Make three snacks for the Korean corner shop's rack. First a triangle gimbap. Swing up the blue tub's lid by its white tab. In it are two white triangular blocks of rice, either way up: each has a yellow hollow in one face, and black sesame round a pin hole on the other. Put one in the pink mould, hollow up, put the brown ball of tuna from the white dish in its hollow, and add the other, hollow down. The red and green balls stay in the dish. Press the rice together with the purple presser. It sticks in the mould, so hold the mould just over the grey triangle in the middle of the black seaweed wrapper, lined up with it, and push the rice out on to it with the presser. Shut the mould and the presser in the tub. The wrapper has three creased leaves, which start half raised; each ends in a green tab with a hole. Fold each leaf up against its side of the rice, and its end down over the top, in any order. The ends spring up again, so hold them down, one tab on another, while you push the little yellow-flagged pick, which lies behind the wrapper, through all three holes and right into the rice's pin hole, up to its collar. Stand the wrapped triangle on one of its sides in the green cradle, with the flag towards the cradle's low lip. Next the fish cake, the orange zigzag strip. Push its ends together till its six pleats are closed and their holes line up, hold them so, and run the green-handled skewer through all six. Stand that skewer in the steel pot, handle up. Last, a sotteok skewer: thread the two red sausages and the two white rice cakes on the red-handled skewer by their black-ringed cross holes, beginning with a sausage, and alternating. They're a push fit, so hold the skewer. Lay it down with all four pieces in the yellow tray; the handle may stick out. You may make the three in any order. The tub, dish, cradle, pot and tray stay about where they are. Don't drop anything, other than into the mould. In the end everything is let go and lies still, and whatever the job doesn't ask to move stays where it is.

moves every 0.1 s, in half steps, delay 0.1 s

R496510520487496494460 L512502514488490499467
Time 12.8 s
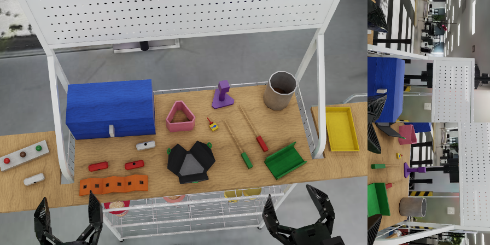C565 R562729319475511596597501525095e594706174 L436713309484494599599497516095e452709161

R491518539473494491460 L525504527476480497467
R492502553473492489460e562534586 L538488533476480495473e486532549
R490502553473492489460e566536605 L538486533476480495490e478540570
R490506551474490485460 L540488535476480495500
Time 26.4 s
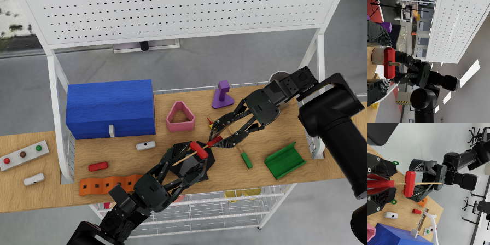C565 R518719338422547459445481582011e593681285 L512715333573481565565491425049e424713217

L500500500500500500511
L500498500500500500505
hold
hold
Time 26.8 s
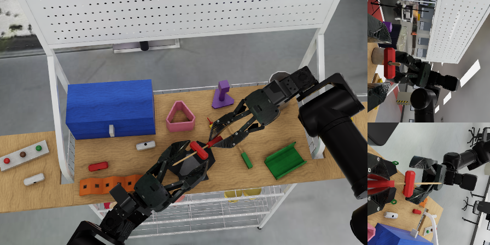C565 R518719338422547459445481582011e593681285 L512715333573481565565490424061e424713217

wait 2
L475514487496496503500
L453528472491494505500
L449532470490496503500
L459524493481492506500
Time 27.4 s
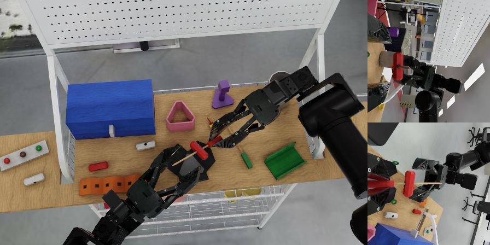C565 R518719338422547459445481582011e593681285 L506719330572485568567489427062e419710214

L462522516473486511500
L465514522470484513500
L467514522469484510500
L467510524471486511500
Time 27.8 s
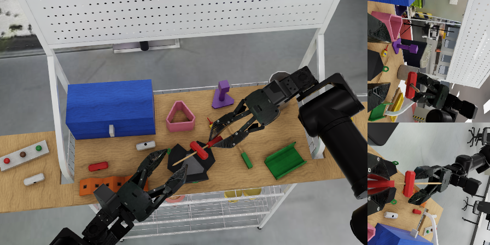C565 R518719338422547459445481582011e593681285 L498725333564506576576479438062e412704212

L469510524470486513500
L467510526470484513500e491486521
L467510526470484513500e497492528
L467510526471484511500
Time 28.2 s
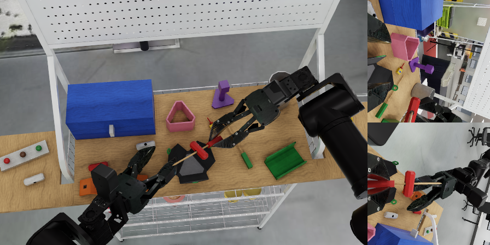C565 R518719338422547459445481582011e593681285 L490730337553530579584473454062e408699216

L466508528471486511500
L469510526471484511500
L466510528470484513500
L473512525468484512500
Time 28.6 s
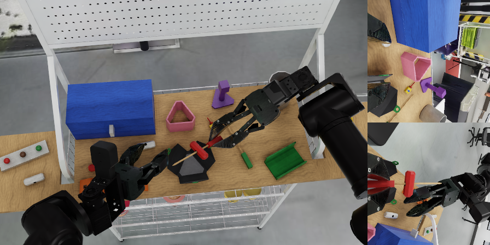C565 R518719338422547459445481582011e593681285 L483734342541553574591471471062e410698225

L473510525470482513500
L480510520470484513500
L484512516468484512500
L488510515470484513500
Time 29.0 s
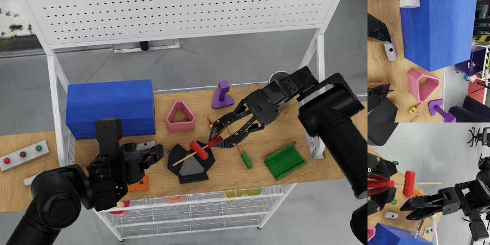C565 R518719338422547459445481582011e593681285 L478737345526573563596475489062e416697239

L491512511470484513500
L493512507468482512500
L495510507468482512500
L495510505468484512500
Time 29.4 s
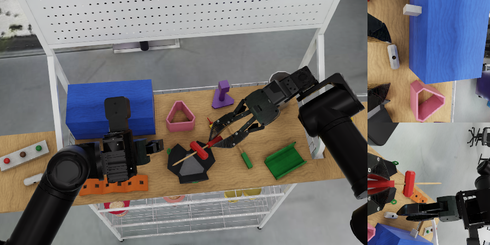C565 R518719338422547459445481582011e593681285 L477739346512587547598484506062e425694253

L493510505468484514500
L495512505468482514500
L495512505468482512500e531430560
L496508503481488508500e510446537
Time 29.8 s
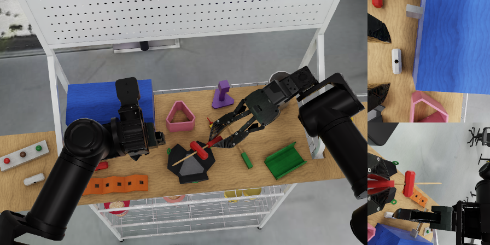C565 R518719338422547459445481582011e593681285 L477741346499597526598496520062e434688264

L485500508495496507500
L494504499
hold
hold
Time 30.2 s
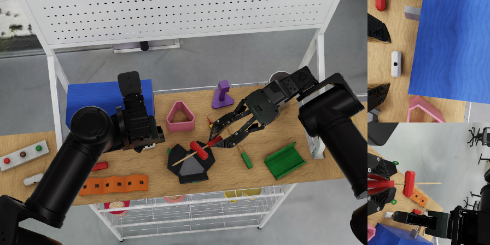C565 R518719338422547459445481582011e593681285 L475742347495598521597500523062e435682268

hold
L504514502
L503526504
L500530502
L498526502e490484503
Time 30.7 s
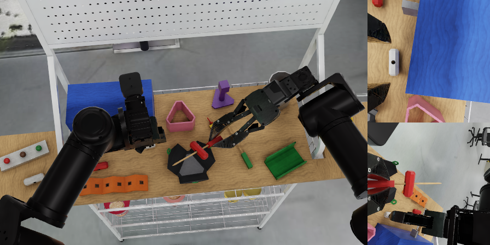C565 R518719338422547459445481582011e593681285 L476745348495598521597500523062e435682268

L498520502e487478505
L489512505
L494514501
L496516503
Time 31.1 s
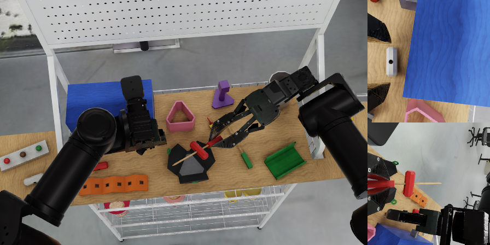C565 R518719338422547459445481582011e593681285 L476748348495598521597500523062e435679269

L498516502
L500512500e494484503
L500506500500500500477e489480505
L492498503502500504477
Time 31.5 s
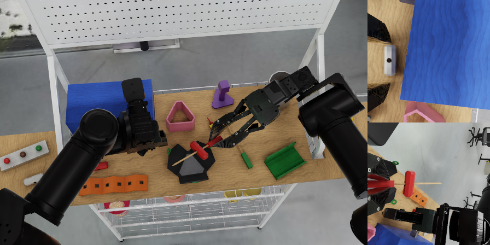C565 R518719338422547459445481582011e593681285 L476751348496598520597499523059e435678270

L494500501500500502482
L498500500500500500491
L498500500500500500491
L498500500500500500491
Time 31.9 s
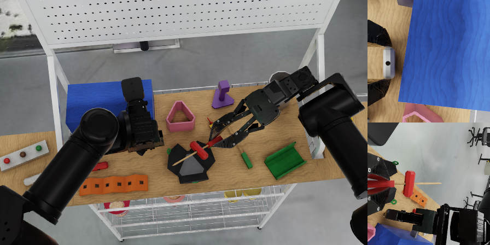C565 R518719338422547459445481582011e593681285 L475751349495598521597500522049e434677270

hold
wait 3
L503466492508504497490
L506432485515510494490
L513434477521518490490
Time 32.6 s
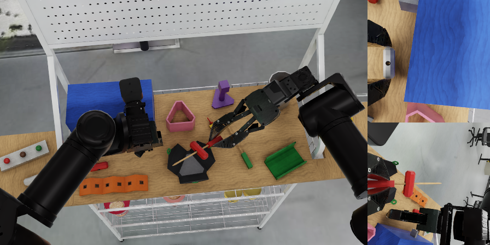C565 R518719338422547459445481582011e593681285 L475747348496597524598498521049e430677267

L520454470527522489490
L518466464527524489490
L520464464528524487490e434494444
L518464468528524487490e438492442
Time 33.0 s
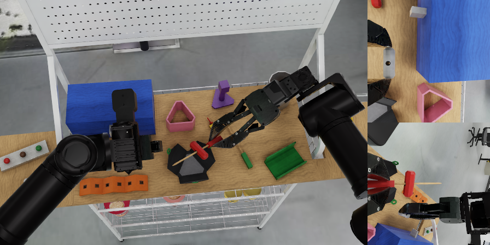C565 R518719338422547459445481582011e593681285 L477737342509591542599488505049e416678257

L514466465527522489490
L518466464527522489490
L518466468527522489490
L518466466527524489490
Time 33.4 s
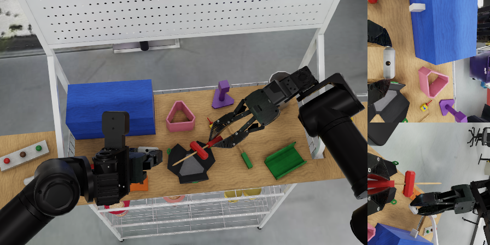C565 R518719338422547459445481582011e593681285 L480730337524579557597481486049e405676244

L516466466527522489490
L514466465526522487490
L516468466526522487490
L512468467527522489490
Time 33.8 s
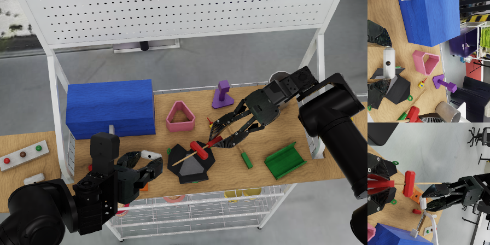C565 R518719338422547459445481582011e593681285 L482722331540563566591478466049e397673231

L516468464525522489490
L514468465525520489490
L514468465525522489490
L513472461525522489490
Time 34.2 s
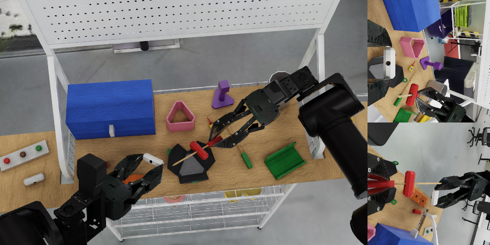C565 R518719338422547459445481582011e593681285 L485715325555545570583480448049e392667219

L512472465526520487490
L514472463524522487490
L510472465525522489490
L510484483517512492490
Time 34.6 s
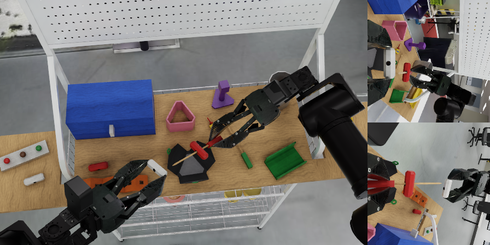C565 R518719338422547459445481582011e593681285 L488707318570526567571485431049e390664212

L515500496506506497490
L520500502506504497490
L518498504506504497490
L516500502504504497490
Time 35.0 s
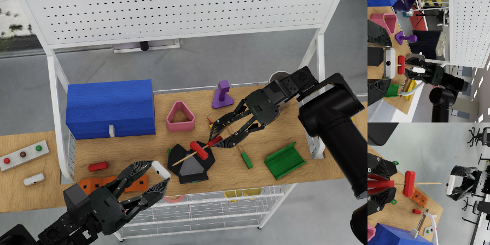C565 R518719338422547459445481582011e593681285 L490706317574519565567489427049e390666212

L516498502504504497490
L514500502
L508500501
hold
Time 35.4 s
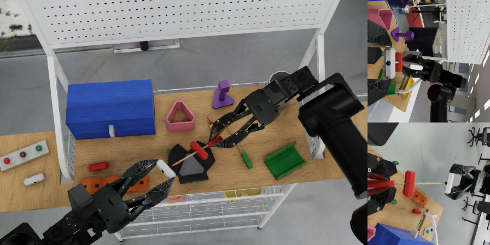C565 R518719338422547459445481582011e593681285 L493706317576516563565490425049e391668214

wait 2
L504502502
L505506507500502502490
L507506509
L509502511500500502490
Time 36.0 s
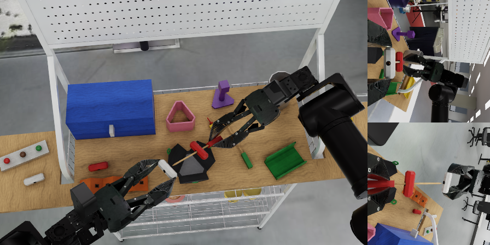C565 R518719338422547459445481582011e593681285 L494707318576517563565490424049e392670215

L511502511
L511500509
L511502509
L511504509
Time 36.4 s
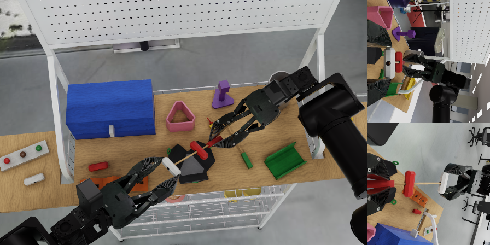C565 R518719338422547459445481582011e593681285 L496708320576518563565490425049e393672216

L511504509
L511504509
L511504509
L511504507
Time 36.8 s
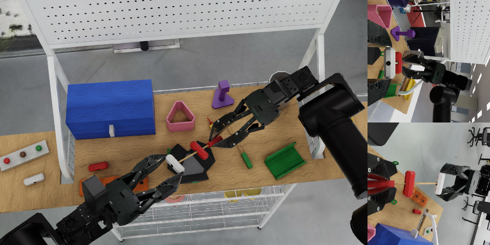C565 R518719338422547459445481582011e594681285 L498709322576518563565490425049e394674218

L511504507
L511504509
L513504510
L511504509
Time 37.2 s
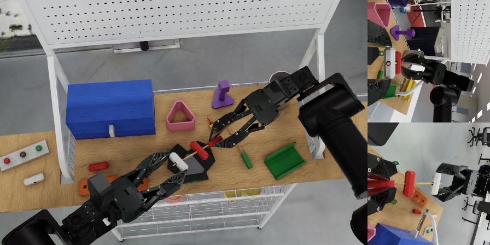C565 R518719338422547459445481582011e594681285 L500710323576518563565490425049e395677220

L511504507
L509504507
L509504507
L511504507
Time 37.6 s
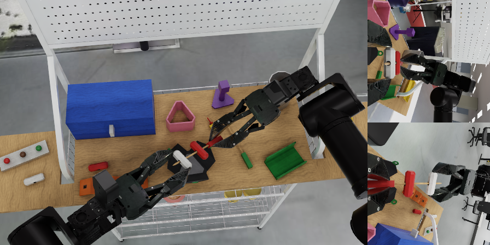C565 R518719338422547459445481582011e594681285 L502711325576518563565490425049e396679222

L511504509
L511504509
L511504509
L511504509
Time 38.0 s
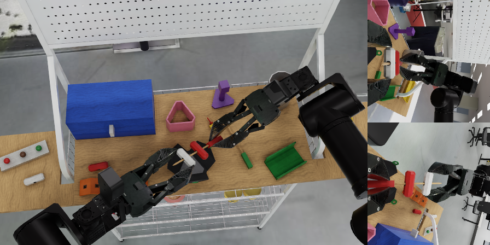C565 R518719338422547459445481582011e594681285 L504712327576518563565490425049e398681224

L511506507
L511506507
L511506509
L511504509
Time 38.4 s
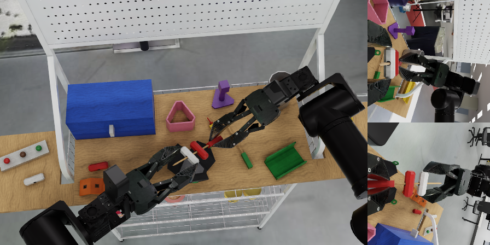C565 R518719338422547459445481582011e594681285 L506713328576518563565490425049e399683226

L511504509
L509504507
L505502505500500500514
L502500500500500500514
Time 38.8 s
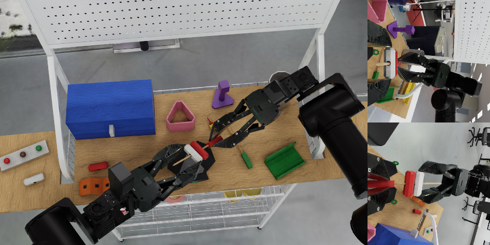C565 R518719338422547459445481582011e594681285 L508714330576518563565490425049e401685228

L500498500500500500512
L500498500500500500505
hold
hold
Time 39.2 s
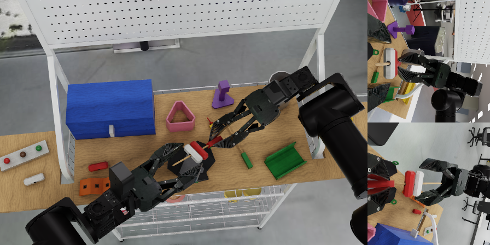C565 R518719338422547459445481581011e593681285 L508714330576518563565490425062e400684228

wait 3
L474468495498496504500
L451434490493492505500
L435442502491482507500
L434478510485474510500
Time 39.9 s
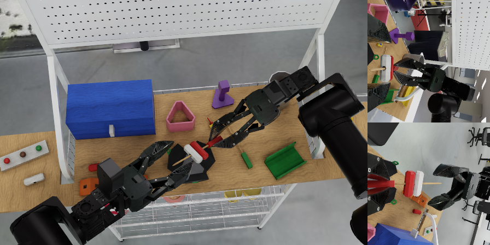C565 R518719338422547459445481581011e593681285 L501708329571523566570488429062e396678225

L434502510480472512500
L434498512483472510500
L435512508483472510500
L435520506485470510500
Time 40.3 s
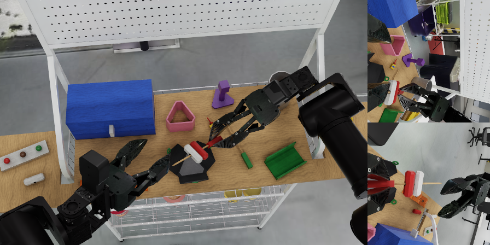C565 R518719338422547459445481581011e593681285 L486708332554538575584485448062e393670222

L461514503491482505500
L468522498495484505500
L454540497493476507500
L463544490491480505500
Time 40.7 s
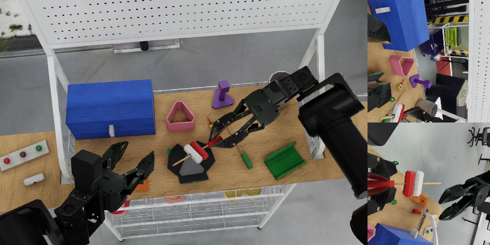C565 R518719338422547459445481581011e593681285 L474714332536546581593488466062e392669220

L465544490492480503500
L455550493491474505500e505522491
L463548490493478505500e505524493
L465544492493478505500
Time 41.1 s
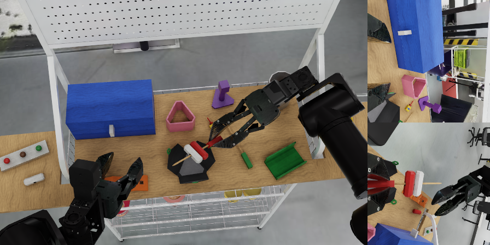C565 R518719338422547459445481581011e593681285 L467722331522551583598490481062e392671219

L457548493493474505500
L465546492494480503500
L463550490491478505500
L459548493493476505500
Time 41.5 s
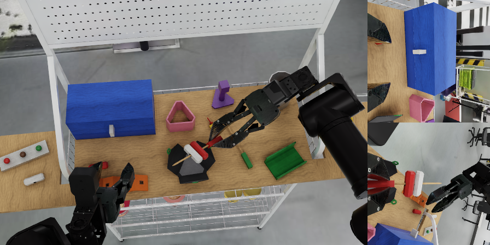C565 R518719338422547459445481582011e593681285 L458731329506556583600493498062e394674218

L467546492494480503500
L478528495496488502500
L486522496496490502500
L480524496496488503500
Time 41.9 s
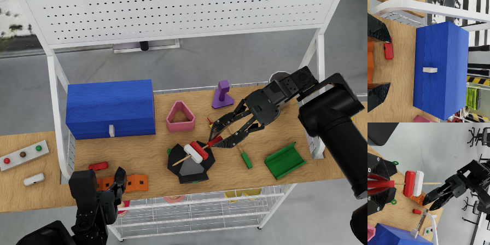C565 R518719338422547459445481582011e593681285 L452737328494559581599496510062e395678219

L485526494496490502500
L486522496498492502500
L488518499498492502500
L490516497498494500500
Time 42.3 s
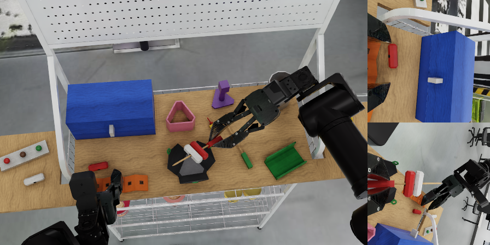C565 R518719338422547459445481582011e593681285 L448741328487560579598499517062e396680219

L492514497498494500500
L490514497
L492514497498494500500
L492512497e506514497
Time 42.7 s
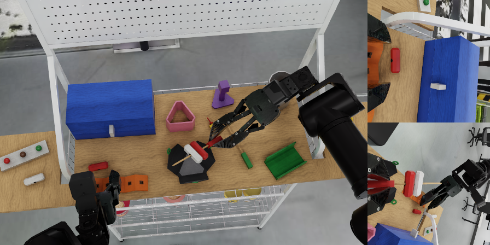C565 R518719338422547459445481582011e593681285 L446744327483561578598499521062e397681219

L500508498
hold
hold
hold
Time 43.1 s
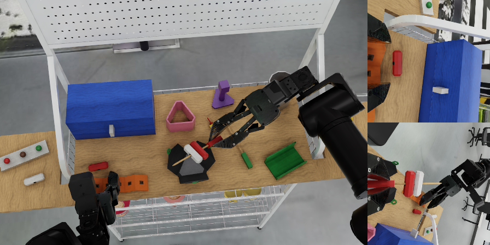C565 R518719338422547459445481582011e593681285 L445745327482561577597500523062e398683219

L498510514502500502500
L497518524
L495520522
L494512519
L496508514
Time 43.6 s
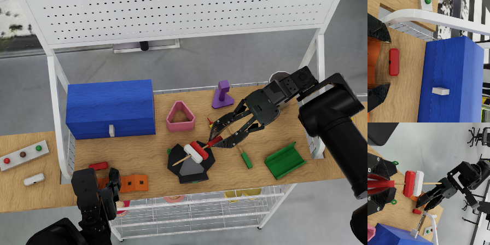C565 R518719338422547459445481582011e593681285 L445748331482561577597500523062e399685221

L497508512
L497508510
L497508512
L499508512
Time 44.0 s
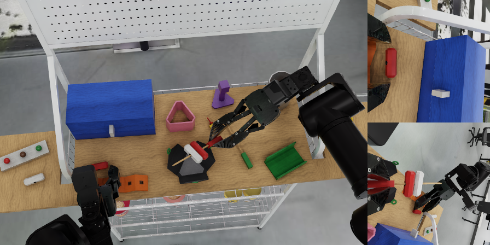C565 R518719338422547459445481582011e593681285 L444749333482561577597500523062e400687222

L497508510
L497504506500500500477
L500502502500500500477
L502502498500502500482
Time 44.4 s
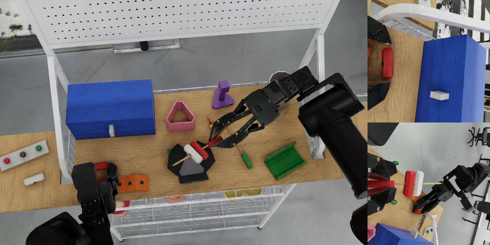C565 R518719338422547459445481582011e593681285 L443750335481560578597500523053e401687223

L502502498498502500491
L500504496498500500491
L500504496498500500491
L500502498
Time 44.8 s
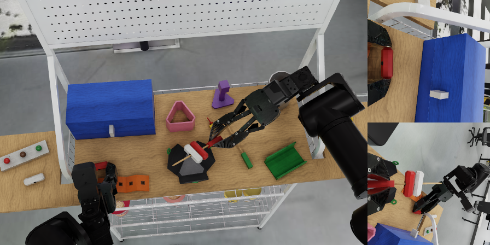C565 R518719338422547459445481582011e593681285 L444750335482560578597500523049e401687223

hold
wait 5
L515466492496508502490
L528430487494518501490
L541414491496528502490
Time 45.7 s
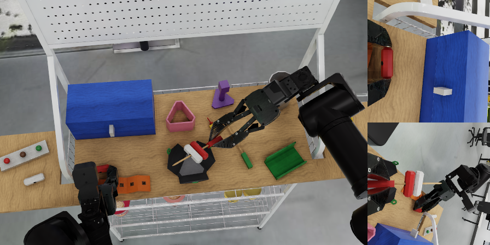C565 R518719338422547459445481582011e593681285 L446748332485564575598501518049e399685223

L547424492494532501490
L552436486490536501490
L548436490492536501490
L544436489492534501490
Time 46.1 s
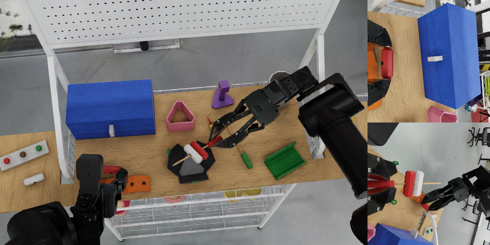C565 R518719338422547459445481582011e593681285 L457736328504571571600502493049e395676224

L546438489492534501490
L543438491494534501490
L545440491492534501490
L547440492490534501490e516494550
